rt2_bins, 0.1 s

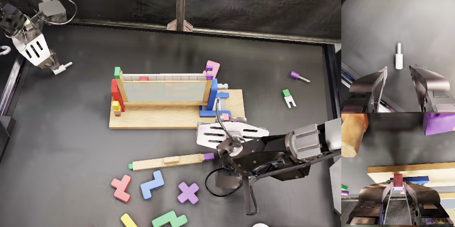R 141 -137 34, 66 6 -75, -5 100 3, 16. L 253 324 54, 14 -13 -98, -74 -67 -1, 36. Camera -168 -42 699, 42 5 -90, 11 -99 -1

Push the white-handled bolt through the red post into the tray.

0 128 128 128 128 128 128 255 128 128 128 128 128 128 125
